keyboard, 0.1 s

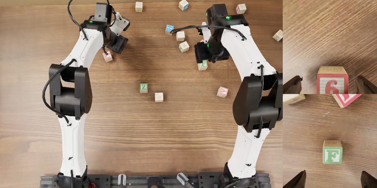R 229 819 404, -1 100 7, 99 0 12, 63. L -115 873 509, 23 91 35, 84 -1 -54, 59. Camera 898, -2 95 31, 100 2 0

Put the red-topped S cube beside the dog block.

R> d1 f2 k1 L> x40
